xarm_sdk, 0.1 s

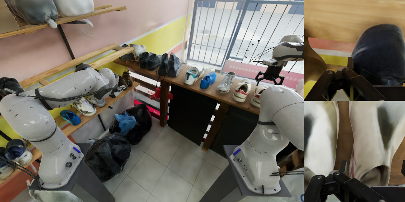R 486 -778 96, -18 7 -98, -56 -83 4, 89. L 769 463 -163, 40 35 -85, -81 56 -15, 68. Camera -331 -22 720, 74 5 -67, 3 -100 -4
right.set_servo_cartesian([485.8, -777.7, 96.2, 177.5, 10.9, -34.8])
right.set_gripper_position(849)
left.set_servo_cartesian([768.6, 462.5, -163.1, -169.8, 30.4, -119.5])
left.set_gripper_position(650)

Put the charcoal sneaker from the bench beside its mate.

right.set_servo_cartesian([492.3, -780.8, 134.7, 177.1, 11.3, -35.8])
right.set_gripper_position(850)
left.set_servo_cartesian([737.1, 442.1, -140.7, -165.8, 32.4, -118.3])
left.set_gripper_position(411)
